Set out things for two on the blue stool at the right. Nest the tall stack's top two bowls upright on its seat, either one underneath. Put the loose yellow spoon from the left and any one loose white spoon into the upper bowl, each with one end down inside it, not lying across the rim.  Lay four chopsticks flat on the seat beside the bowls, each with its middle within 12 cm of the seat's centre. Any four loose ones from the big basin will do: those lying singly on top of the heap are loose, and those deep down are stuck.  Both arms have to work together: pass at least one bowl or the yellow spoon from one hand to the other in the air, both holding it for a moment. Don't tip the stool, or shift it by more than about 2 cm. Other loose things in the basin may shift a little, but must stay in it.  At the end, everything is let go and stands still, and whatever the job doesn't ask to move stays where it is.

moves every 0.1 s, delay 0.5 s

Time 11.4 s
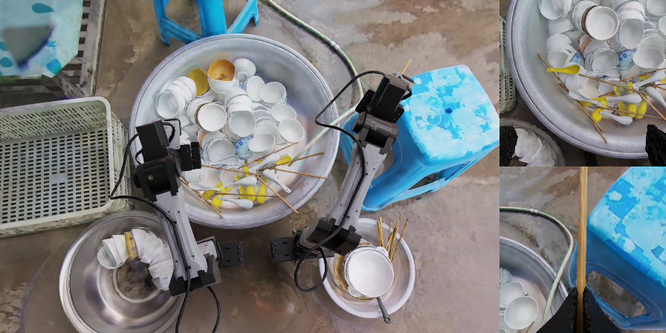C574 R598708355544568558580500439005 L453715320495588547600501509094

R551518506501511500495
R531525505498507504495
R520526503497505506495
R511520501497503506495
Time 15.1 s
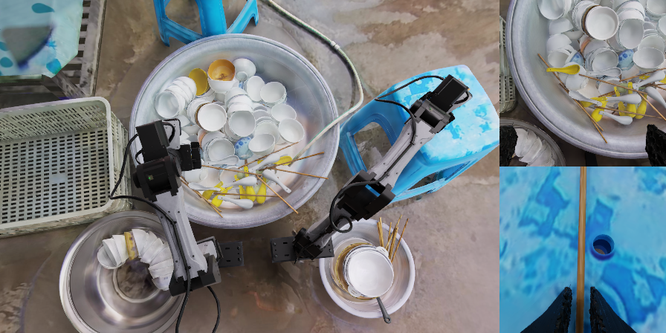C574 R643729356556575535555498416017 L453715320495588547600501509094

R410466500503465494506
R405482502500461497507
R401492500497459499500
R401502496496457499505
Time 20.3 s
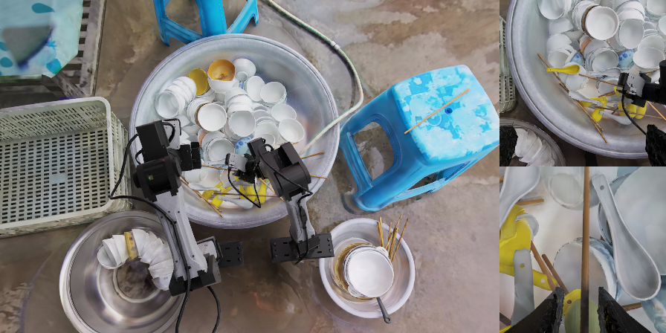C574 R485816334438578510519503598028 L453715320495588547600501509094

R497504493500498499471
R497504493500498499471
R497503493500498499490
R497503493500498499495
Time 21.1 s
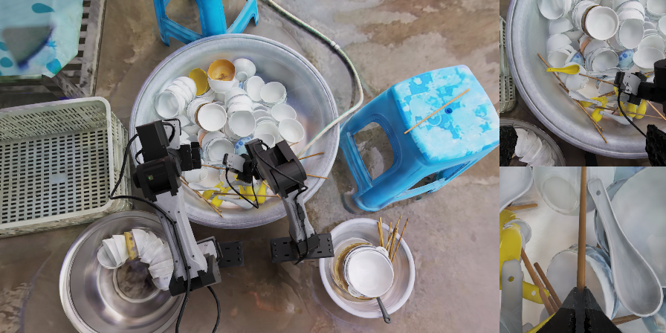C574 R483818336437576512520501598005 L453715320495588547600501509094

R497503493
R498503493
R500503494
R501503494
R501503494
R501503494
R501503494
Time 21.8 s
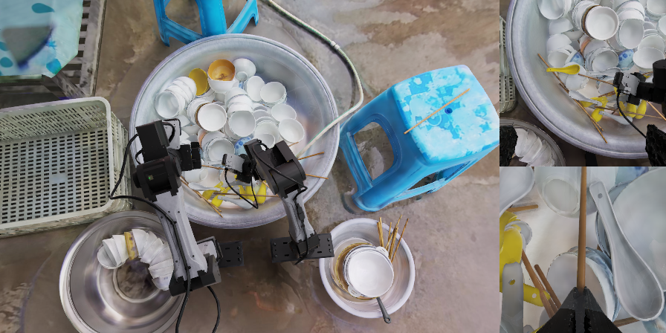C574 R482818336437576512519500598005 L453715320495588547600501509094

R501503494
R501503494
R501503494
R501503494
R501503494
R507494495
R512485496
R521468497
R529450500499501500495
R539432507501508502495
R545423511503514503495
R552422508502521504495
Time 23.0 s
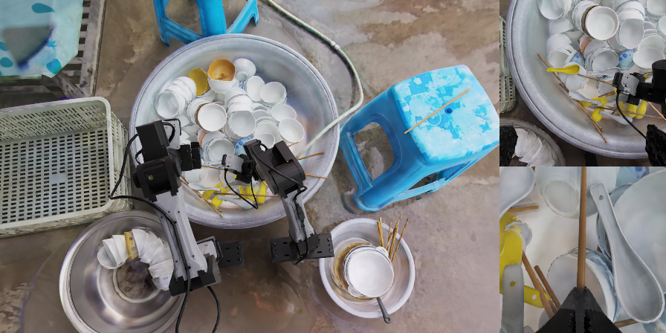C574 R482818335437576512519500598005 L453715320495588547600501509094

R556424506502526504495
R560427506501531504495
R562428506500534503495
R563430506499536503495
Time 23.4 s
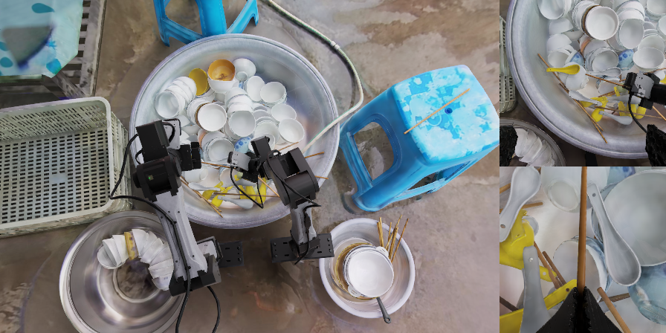C574 R490805335439578515523499597005 L453715320495588547600501509094

R564431505499537503495
R565427508500537503495
R565420512502537503495
R565417511504537503495
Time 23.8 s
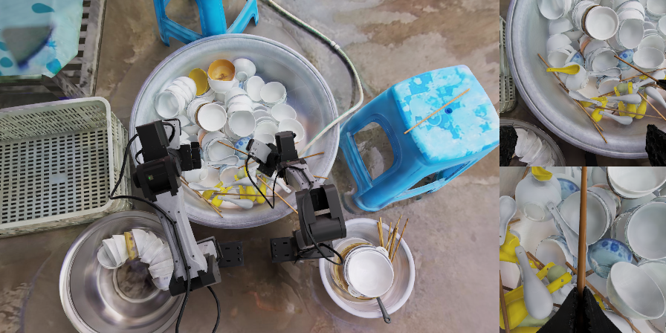C574 R507781339442573536547493588005 L453715320495588547600501509094

R565418508504537503495
R566420505504538503495
R567419504505538503495
R570420503506539503495
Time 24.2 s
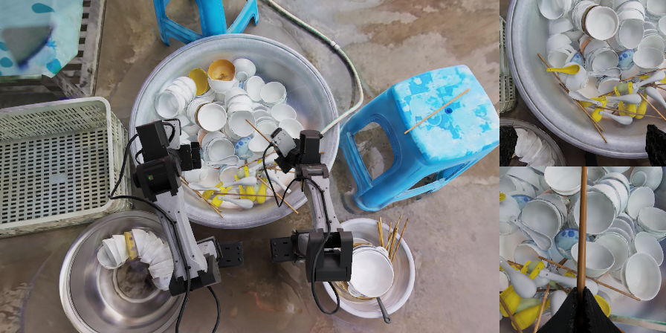C574 R525761342457572555575494566005 L453715320495588547600501509094

R573423503506540503495
R579434504505541503495
R584444505505542502495
R591455505505542501495
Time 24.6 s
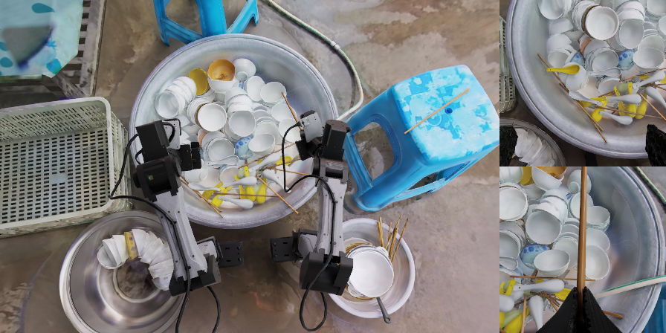C574 R547735347481568570595494532005 L453715320495588547600501509094

R595460505507542500495
R598468505508541499495
R600473505509541498495
R601477507510540496495
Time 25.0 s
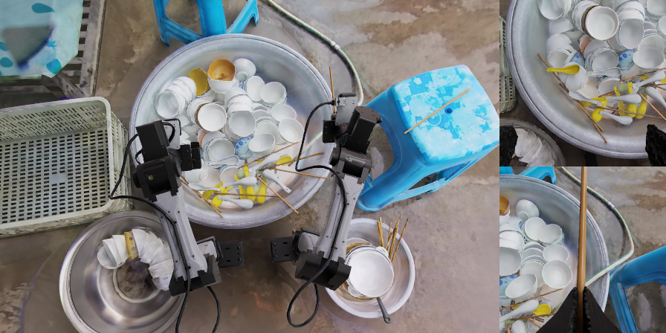C574 R569715351507565576600495495005 L453715320495588547600501509094

R603475509512539494495
R599479509512537493495
R595482508511535494495
R577494505507529497495
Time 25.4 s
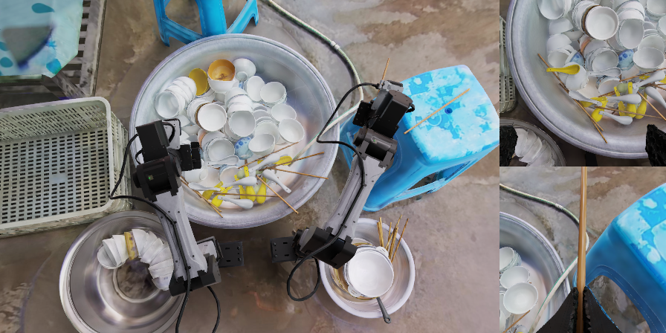C574 R594712355531566569592497462005 L453715320495588547600501509094

R562504502503523501495
R541512496500517504495
R528516492498512506495
R518511489498509506495
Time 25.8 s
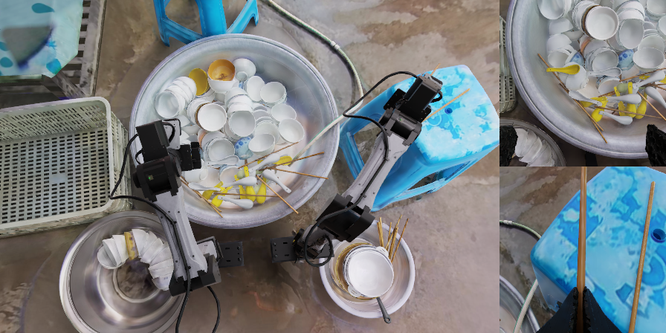C574 R622717360551566554574497433005 L453715320495588547600501509094

R515505489499507504495
R514494490501506501495
R513494490501505500495
R513494489501505500495
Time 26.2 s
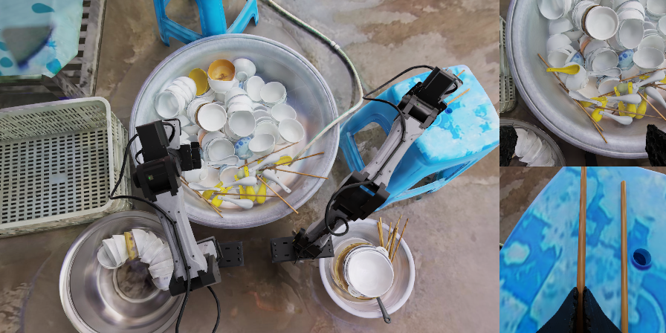C574 R637726364557570543561498421005 L453715320495588547600501509094

R513494489501505500495
R513493489501505500495
R513493490501505500495
R513494490501505500495
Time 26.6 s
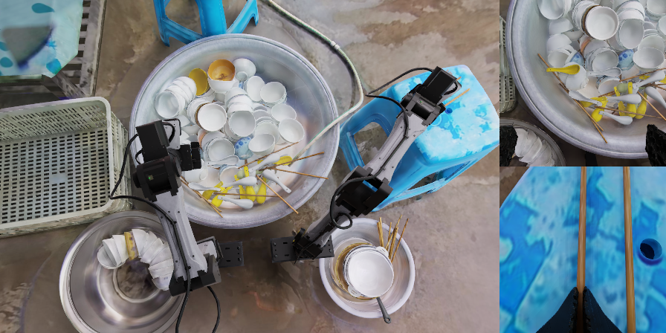C574 R638730364555574539559499420005 L453715320495588547600501509094

R513494489501505500495
R513494489501505499495
R513494490501505499495
R513494490501505499495
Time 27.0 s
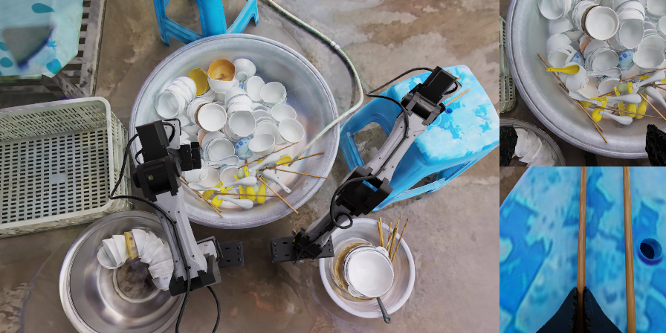C574 R638730364554574539559499419005 L453715320495588547600501509094

R513493489501505499495
R513493489501505499495
R513493490501505499514
R513492489501505499512
R509483487502505498509
R504474486504504496500
R494458480506503493500
R484442473508503490500
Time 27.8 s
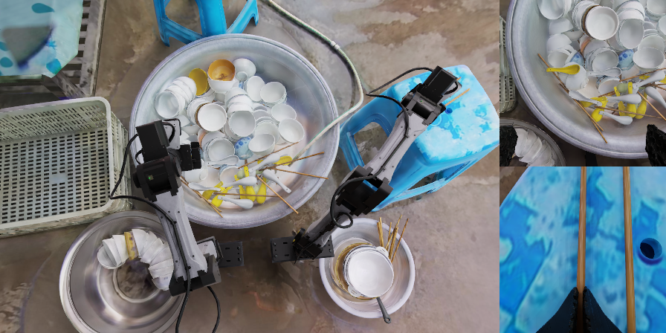C574 R638730364554574539559499419006 L453715320495588547600501509094

R466432463507498490500
R452424460506493490500
R436434456502486493509
R426451453497481498509
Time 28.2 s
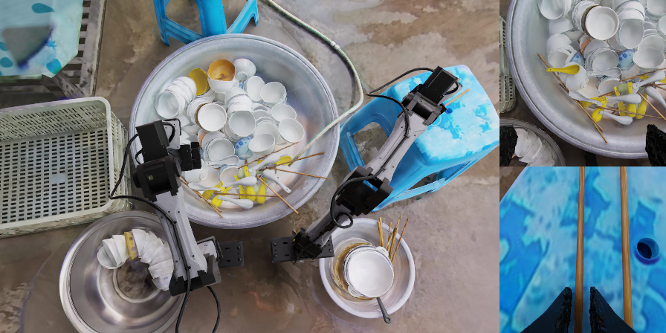C574 R638730364555574538559499419017 L453715320495588547600501509094

R420471451493477502510
R417483452490475504506
R415496452489472505507
R414503451488470505505
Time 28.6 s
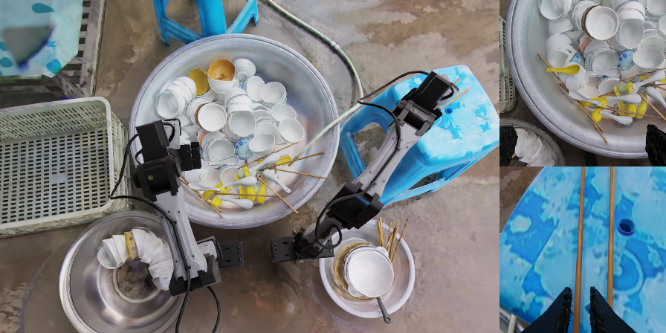C574 R627718355556571543562498421018 L453715320495588547600501509094

R417517451487467505505
R421526453487466504500
R428539456488464503500
R434547460489464502500
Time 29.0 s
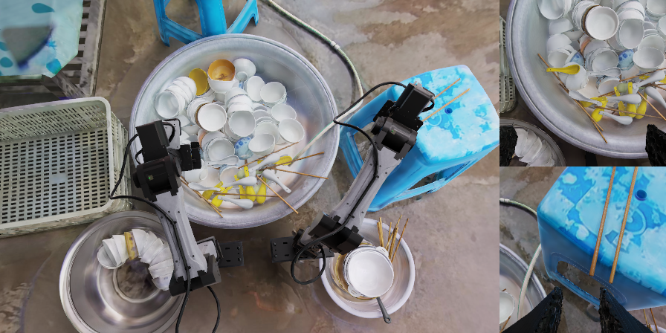C574 R603710343545575548577494437031 L453715320495588547600501509094

R441553465490464501500
R445554470492464500500
R449554475494464500500
R451553479496465501500
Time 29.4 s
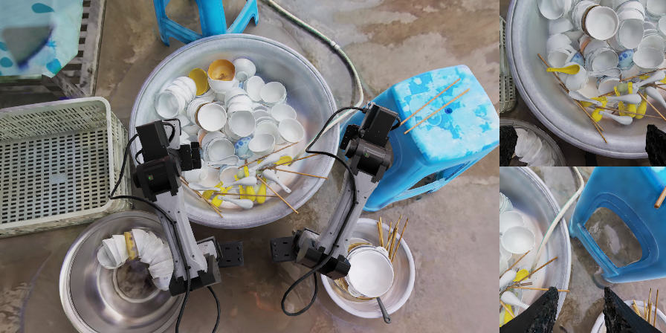C574 R574720329521586546595491472036 L453715320495588547600501509094

R452553483497465501500
R452554484498466502500
R457555489499470503500
R461555494501474504500
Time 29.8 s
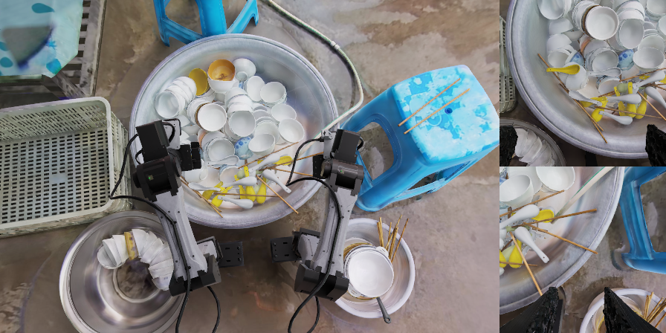C574 R557741318505594534600493506036 L453715320495588547600501509094

R470551504504482504500
R475549510505487504500
R482541516507493504500
R485534520508496505500
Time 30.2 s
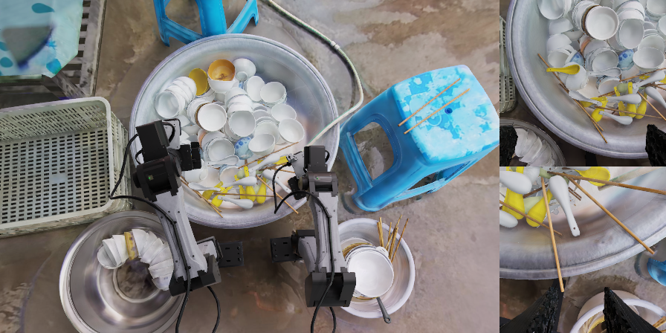C574 R541764308494598518590498543036 L453715320495588547600501509094

R488522522509499505500
R489515521509500505500
R491505518508500505500
R493499514507501505500
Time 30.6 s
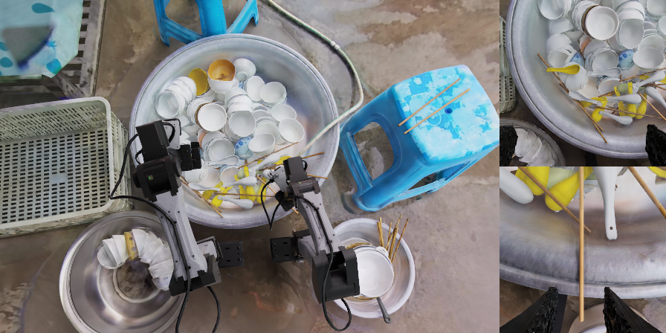C574 R532784302491599509579502561036 L453715320495588547600501509094

R494496510505501505500
R495496507504501504500
R496496505502501504500
R497496503502501504500
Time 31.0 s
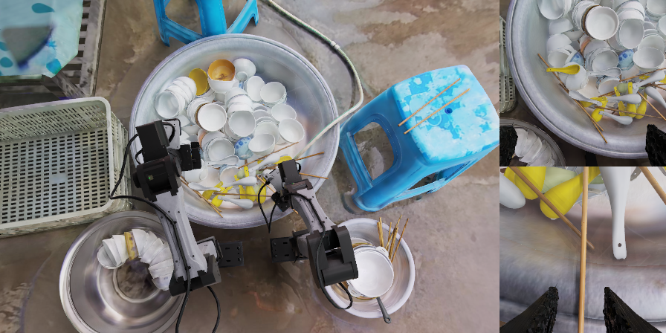C574 R530794305490599511577501564036 L453715320495588547600501509094

R497496503502501504500
R497496503502501503500
R497496503502501503500
R497496503502501503500
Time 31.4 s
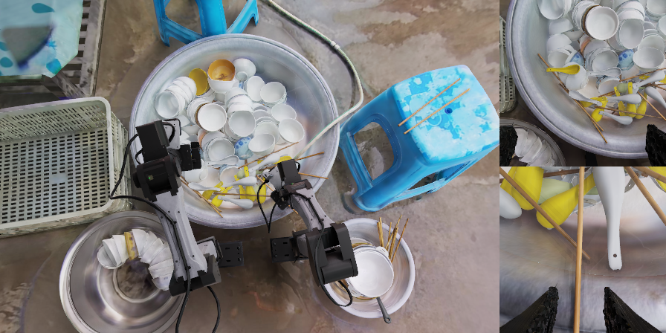C574 R529794307489598514577499564036 L453715320495588547600501509094

R497496503502501503500
R497496503502501503500
R497496503502501503500
R497496503502501503500
R498496503502501503500
R499496503
R500497502
R500498501
hold
R501499502
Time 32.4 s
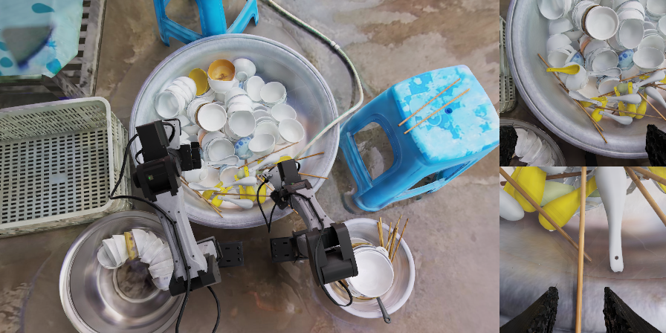C574 R529794307488598514577500564036 L453715320495588547600501509094

R501499501
R501499501
hold
R501499502
